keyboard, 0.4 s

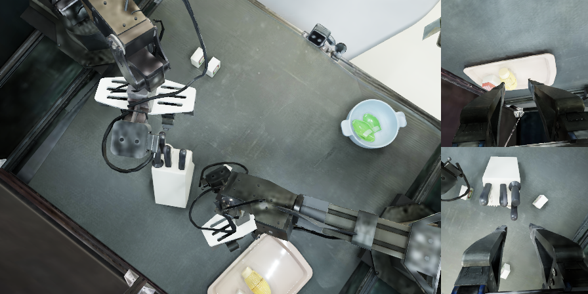R -118 554 127, -7 95 -31, -99 -3 12, 29. L 57 672 -99, 14 88 -45, 88 10 47, 33. Camera 763, 0 99 15, 100 0 0

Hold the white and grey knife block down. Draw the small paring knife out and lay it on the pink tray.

R> x1 L> d1 r9 w42 k6 e9 j1 x8
